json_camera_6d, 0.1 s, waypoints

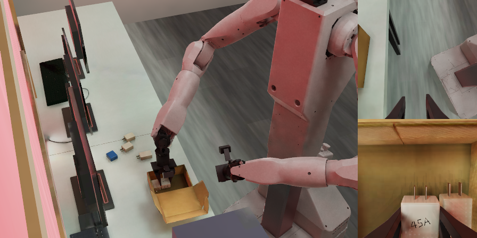R -60 273 2023, 7 91 41, -97 16 -20, 40. L 184 220 1921, -16 15 97, 97 -17 19, 23. Base. Head -44 60. Camera 1548, 0 -76 -65
{"right": {"position": [-0.060, 0.273, 2.023], "rotation": [0.243, 0.379, -0.893, -0.968, 0.160, -0.195], "gripper": 0.040}, "left": {"position": [0.184, 0.220, 1.921], "rotation": [-0.194, -0.973, 0.121, 0.968, -0.170, 0.187], "gripper": 0.023}, "base": [0.000, 0.000, 0.000], "head": [-0.765, 1.040]}

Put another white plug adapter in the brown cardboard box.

{"right": {"position": [-0.061, 0.274, 2.022], "rotation": [0.242, 0.381, -0.892, -0.968, 0.161, -0.194], "gripper": 0.053}, "left": {"position": [0.185, 0.221, 1.921], "rotation": [-0.196, -0.973, 0.125, 0.967, -0.171, 0.187], "gripper": 0.024}, "base": [-0.001, -0.001, -0.001], "head": [-0.757, 1.040]}
